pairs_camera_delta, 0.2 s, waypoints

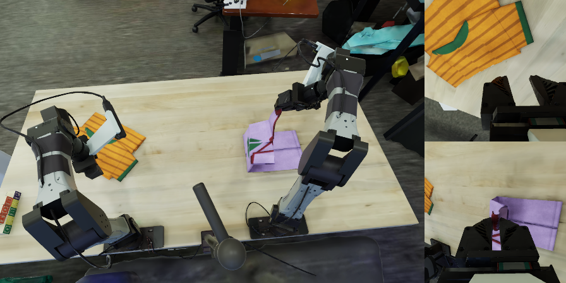R 234 -115 799, -48 15 87, 88 14 46, 12. L -399 74 786, -7 36 93, 49 82 -28, 41. Camera 851, -1 -48 -87

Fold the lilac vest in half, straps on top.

R: position x=+10 y=+1 z=-2 rotation rx=+0.8 ry=-2.0 rz=-0.3 grip=-12 | L: position x=+0 y=+0 z=+0 rotation rx=+0.5 ry=+0.1 rz=-0.2 grip=-1
